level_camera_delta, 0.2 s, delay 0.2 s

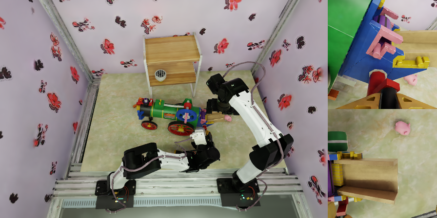R 263 728 431, 21 95 22, 97 -17 -17, 88. L 193 829 367, 26 22 94, 86 -49 -13, 13. Camera 961, -2 85 53, 100 2 0

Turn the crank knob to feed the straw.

R500500500500500500501 L487516503498502505496
